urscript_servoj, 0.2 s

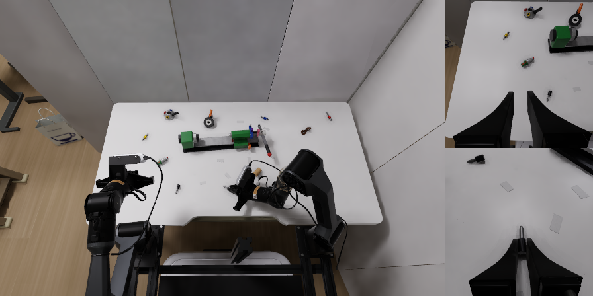R joints 49 122 -23 -13 -55 -2, 195 -8 18, 34 71 -62, 89 -45 -3, 10. L joints 6 31 -35 -2 57 3, 168 317 258, 64 3 -77, 5 -100 0, 16. Camera -126 32 1012, 46 0 -89, 0 -100 0
servoj([0.8525, 2.1210, -0.4079, -0.2251, -0.9565, -0.0387]) # right
rq_move(230) # right
servoj([0.1016, 0.5422, -0.6027, -0.0431, 0.9999, 0.0531]) # left
rq_move(215) # left

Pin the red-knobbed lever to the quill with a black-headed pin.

servoj([0.8507, 2.1118, -0.4057, -0.2275, -0.9495, -0.0344]) # right
rq_move(255) # right
rq_move(213) # left
